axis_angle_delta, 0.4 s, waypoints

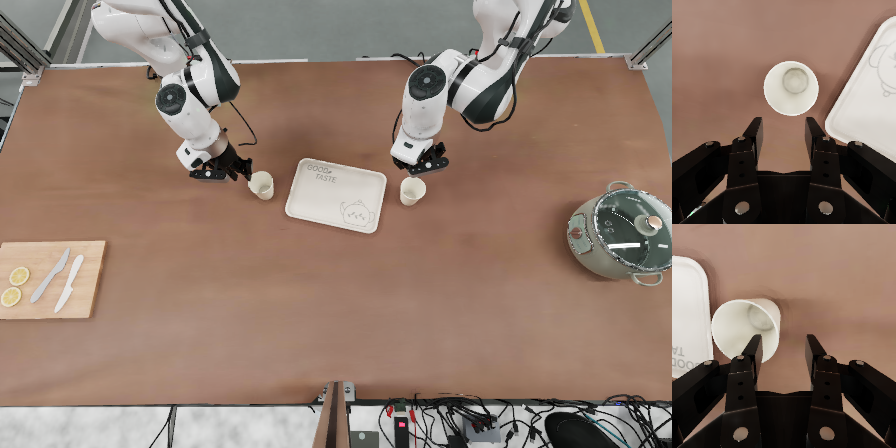R 382 -276 117, 1 16 -99, -11 -98 -16, 42. L 395 243 185, -2 16 -99, 17 -97 -16, 41. Camera 862 20 1039, -33 -1 -94, 0 100 -1

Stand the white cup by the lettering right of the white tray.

right position: -2.7 -0.7 6.8; rotation: 0.90 -0.34 -0.29 0.4; gripper: 4.2
left position: 0.0 0.0 0.0; gripper: 4.2
